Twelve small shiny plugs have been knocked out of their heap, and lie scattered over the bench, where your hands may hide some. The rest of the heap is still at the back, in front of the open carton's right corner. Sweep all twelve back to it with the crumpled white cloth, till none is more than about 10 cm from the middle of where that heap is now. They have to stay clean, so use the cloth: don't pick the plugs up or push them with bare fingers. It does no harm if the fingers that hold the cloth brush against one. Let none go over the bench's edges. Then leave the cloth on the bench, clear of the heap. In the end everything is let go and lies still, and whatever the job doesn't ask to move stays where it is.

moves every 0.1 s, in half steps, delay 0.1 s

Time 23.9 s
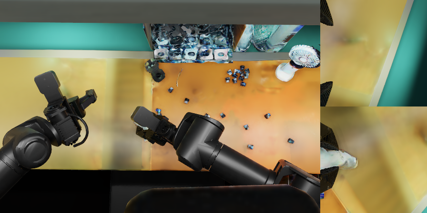C579 R483747281454585528552500586031e573653224 L428722300480585548592500539095e396630205

R506504498500500498470
R506504498500500498470
R506504498
R506504498
R506504498
R506504498
R504504498
R517498509498498500490
R527492520498496500490
R545494539500494500490
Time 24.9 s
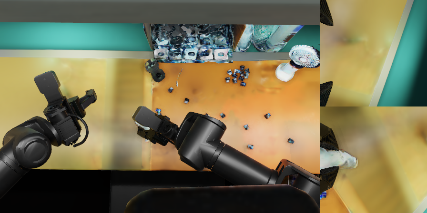C579 R486747282454585526550501587031e576652225 L428722300480585548592500539095e396630205

R550494553502492500490
R556494560502492500490
R554494559502492500490
R548494553502502502490
R537494548502510502490
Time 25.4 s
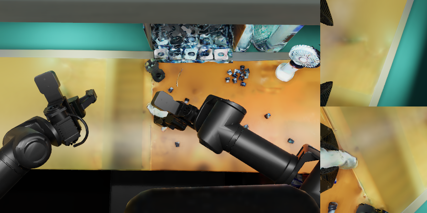C579 R500747294454585523546501589031e583650230 L428722300480585548592500539095e396630205

R525494540502528502490
R519492539502542502490
R508492528498552504490e469518462
R510494531498562506490
R516494533500566506490
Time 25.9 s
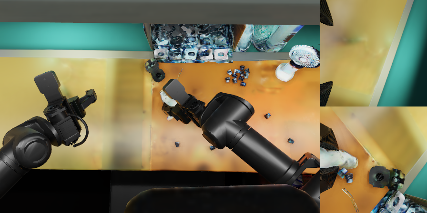C579 R508747305468585541577498564031e579651225 L428722300480585548592500539095e396630205

R524498528498566504490
R534498526498558506490
R544496527500552506490e483504485
R560498524500536504490e516500499
R568496524500520502490
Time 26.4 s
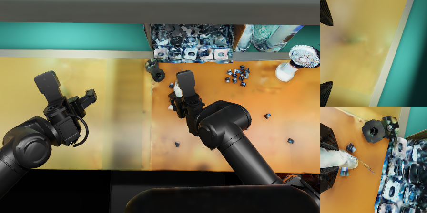C579 R520747310489585551598500521031e572654218 L428722300480585548592500539095e396630205

R574492527502510502490
R569494519
R575496517502490500490e573484515
R573496517502482500490e584478523
R580490527504470498490
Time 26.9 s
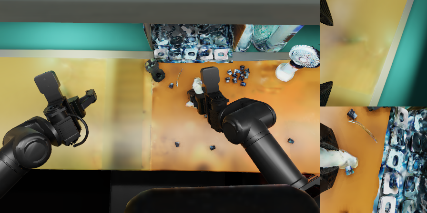C579 R538748313487586550597501524031e585651219 L428722300480585548592500539095e396630205

R576490525502462500490
R572490525504460498490
R564492526504460498490
R541494519502468500490
R531492520504478498490
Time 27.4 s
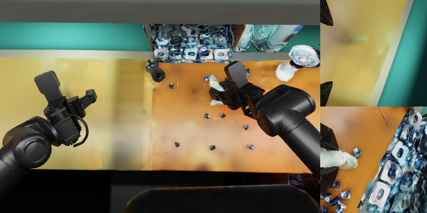C579 R554748316470586542583501556031e602643226 L428722300480585548592500539095e396630205

R509474511504490500490
R498456506
R471458486502496504490
R458470467502494502490
R432486434500492502490
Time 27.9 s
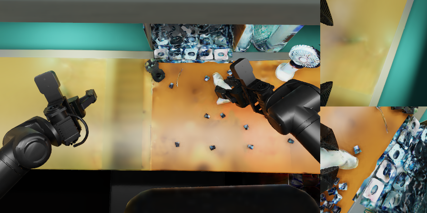C579 R552741314469585542580499561031e607641224 L428722300480585548592500539095e396630205

R412492414500490504490
R401498396498488504490e486520445
R401498396498488504490e480522445
R397496399498490506490
R399496398500488504490
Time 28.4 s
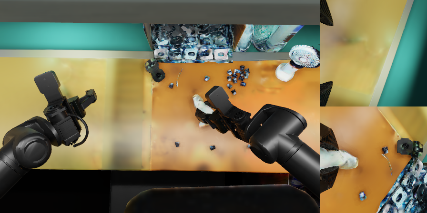C579 R532741290465585539574499567031e605644214 L428722300480585548592500539095e396630205

R397496397500488504490
R397496397498488504490
R401494402498488504490
R406492408498490504490
R427494431498492504490
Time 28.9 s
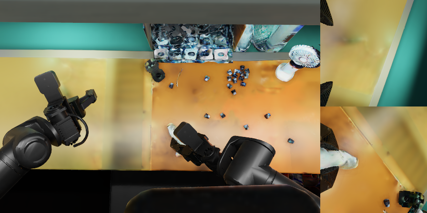C579 R510741265462586535567499575031e599647206 L428722300480585548592500539095e396630205

R445494452500494504490
R471494482
R482492493
R492492505
R492494507
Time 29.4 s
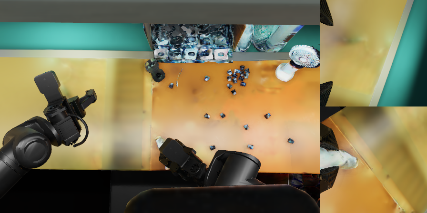C579 R504741258460585534564500576031e596649203 L428722300480585548592500539095e396630205

R492494507
R492494507
R494494504
R496496504
R498498504
hold
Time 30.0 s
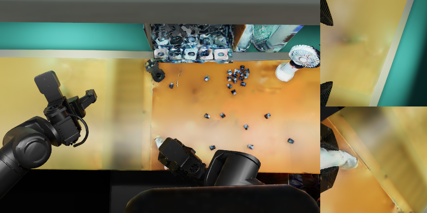C579 R503740259460585534565500576031e595649203 L428722300480585548592500539095e396630205

hold
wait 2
R498520498
R498538498500502500490
R500536494
R500524494
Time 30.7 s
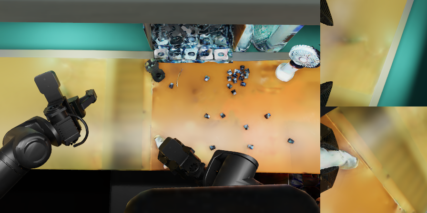C579 R503745259460585535566500576031e595649204 L428722300480585548592500539095e396630205

R510510503500494500490
R521502513500486500490
R546500535502480498490
R561500550502476498490
R573500567502480498490
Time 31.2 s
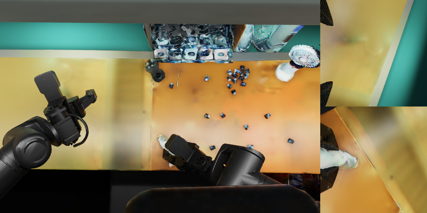C579 R509746263454585527555502584031e600647209 L428722300480585548592500539095e396630205

R575502573504486498490
R575502573504494498490
R573502571
R571500571502502498490
R571500571502504498490
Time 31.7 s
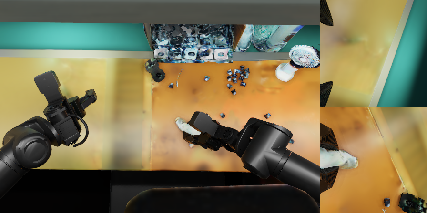C579 R526746280453584525549501587031e608641219 L428722300480585548592500539095e396630205

R573502569500506498490
R573500569500506498490e507492514
R575500569e507492516
R572500565
R574500561502494498490
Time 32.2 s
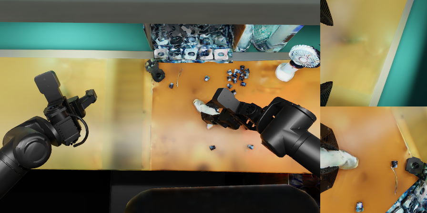C579 R543747296453585526552502585030e610638224 L428722300480585548592500539095e396630205

R574500563502490498490
R561502548502490496490
R544500533502490496490
R517482517
R507464510502500500490
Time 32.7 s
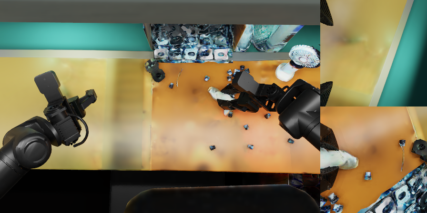C579 R555745307453585523545501590030e611636230 L428722300480585548592500539095e396630205

R475462520506512506490
R460474531510522505490
R421480541517534511490
R395482555521544517490
R379486556523548519490
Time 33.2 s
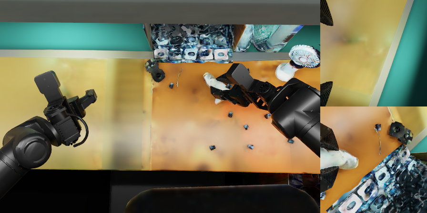C579 R542737319456577547566493575030e605640227 L428722300480585548592500539095e396630205

R378486560525552516490e377570466
R381488554523548515490e368560475
R389490545519544513490
R420494533515532509490
R441496522511520507490
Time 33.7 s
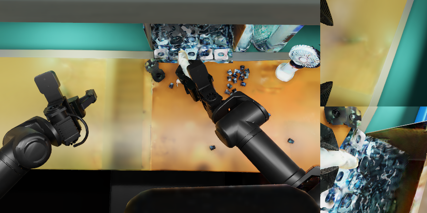C579 R516733334474559576591488540030e580652223 L428722300480585548592500539095e396630205

R477502510504510502490
R490500501e497498510
Re507498508
hold
hold
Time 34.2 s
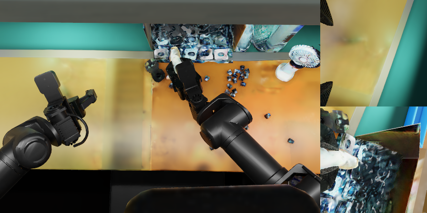C579 R513733336477558578593489535030e574653224 L428722300480585548592500539095e396630205

hold
hold
hold
R500520500
R500540500
R498534498
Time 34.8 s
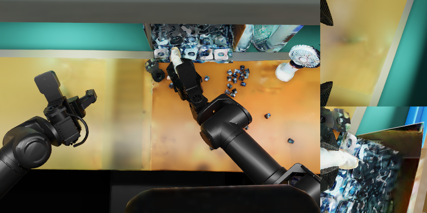C579 R514737336477557579593488535030e573653225 L428722300480585548592500539095e396630205

R496520500
R495506490e513496511
R496502476e524498500
R498498464
R497498456
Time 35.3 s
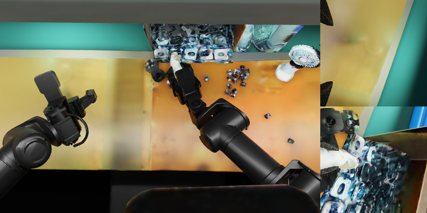C579 R514739332477557579593488535030e574652225 L428722300480585548592500539095e396630205

R496506446
R500506446
R499504454e525500480
R499504460e523498488
R497482482
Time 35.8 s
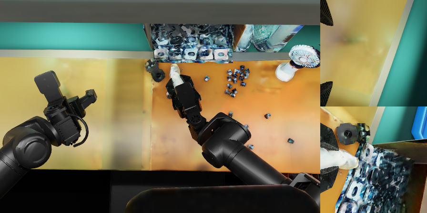C579 R514740321477558579593488535030e579653219 L428722300480585548592500539095e396630205

R496464498498498500490
R483468487492490499490
R474482470486482497490
R450500439476470494490
R432512418467462490490
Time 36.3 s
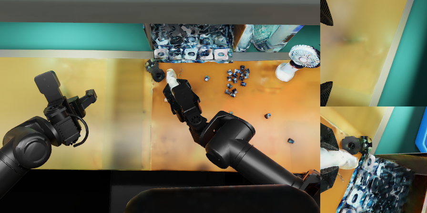C579 R508737312470568567587491549030e584651221 L428722300480585548592500539095e396630205

R426512417467460490490
R429510423467462490490
R444504446478472493490
R456496471488482497490
R481500483492490497490
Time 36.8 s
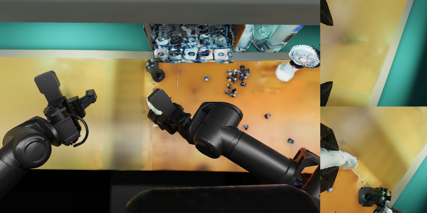C579 R494740293461584537569500573030e582650229 L428722300480585548592500539095e396630205

R490498497
hold
hold
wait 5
R489514511500494500490
R475530522500490500490
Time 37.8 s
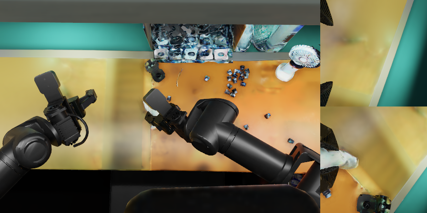C579 R491742293460585534566501575030e580650232 L428722300480585548592500539095e396630205

R483528521502494500490
R495522510
R511514511502494500490
R521504519502488500490
R545500539502484500490
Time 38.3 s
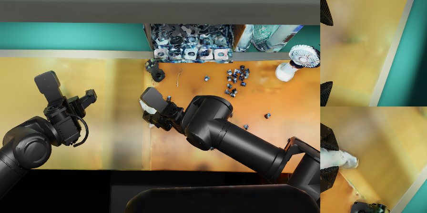C579 R490746295457585531561502579030e578648236 L428722300480585548592500539095e396630205

R561500550502480498490
R578500561504486496490
R578498561504494498490
R580500555502506498490
R580500553502512498490
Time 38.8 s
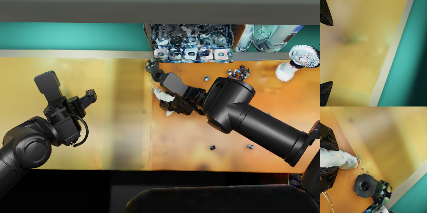C579 R507747308455585527553501585030e586643242 L428722300480585548592500539095e396630205

R572498553502524500490
R572498553502536500490
R561502542500542500490
R554504534498546500490
R546502525498532502490
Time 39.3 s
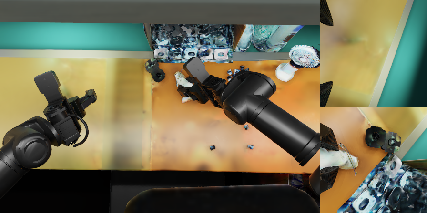C579 R524746320467585541577500564030e591643241 L428722300480585548592500539095e396630205

R543502517500516502490
R561502518500498500490
R573502517500484500490
R586498522502476496490
R583498517502470496490
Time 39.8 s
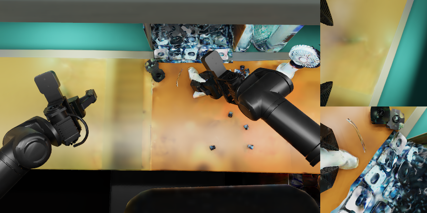C579 R537747323463585537573502568030e595641241 L428722300480585548592500539095e396630205

R565498514504476498490
R553500511502484496490
R524484502500492498490
R510462503
R497462478502494500490
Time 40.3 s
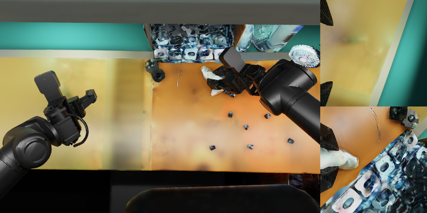C579 R546743324459585532564501577030e603636241 L428722300480585548592500539095e396630205

R495472456502490500490
R492492412500484500490e543498447
R488502385500478500490e546498437
R487508367498478500490
R487504367498476500490
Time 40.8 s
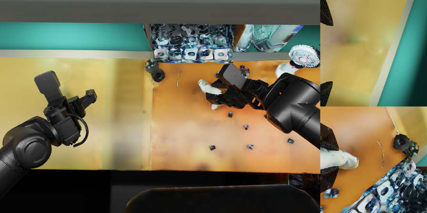C579 R542740304454585527551500586030e613633232 L428722300480585548592500539095e396630205

R485504365498474500490
R485504365500476498490
R485504363500476498490
R481502361498474500490
R485502371498476500490e521488455
